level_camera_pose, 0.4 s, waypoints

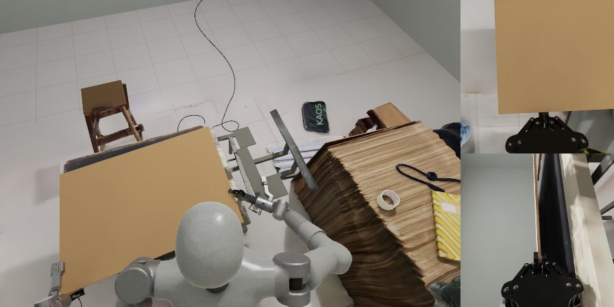R 29 1253 537, -92 5 39, 6 100 2, 5. L -618 1305 95, -11 94 31, 94 0 35, 0. Camera 1304, 2 86 52, 100 -2 0
R507813384408505539506600502005 L345826274489594531594500535000

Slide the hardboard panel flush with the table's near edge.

R507813384408505539506600502000 L345826276489594532594500534000
